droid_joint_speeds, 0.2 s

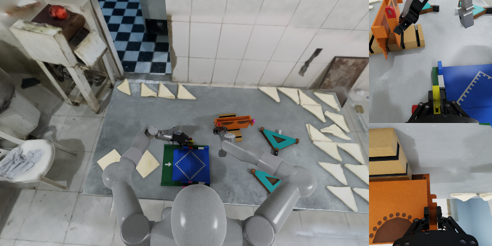R joints 89 47 -103 -96 -60 -18 46, 592 -179 117, 70 6 -71, -8 100 0, 12. L joints -72 25 98 -46 -66 -13 -63, 516 5 84, -3 -91 -42, -100 3 0, 11. Camera 14 45 1227, 49 -1 -87, -1 -100 0

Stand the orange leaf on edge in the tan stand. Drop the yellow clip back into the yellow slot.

[0.00, -0.04, -0.02, 0.02, 0.00, -0.01, 0.03, 1.00, 0.00, 0.00, 0.00, 0.00, 0.00, 0.00, 0.00, 1.00]
